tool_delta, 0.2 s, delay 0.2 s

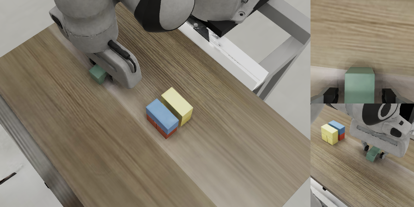R -112 538 353, 0 100 0, -74 0 68, 53. Camera 558, 0 90 44, 100 1 0

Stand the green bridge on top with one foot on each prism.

R500500501500500501496
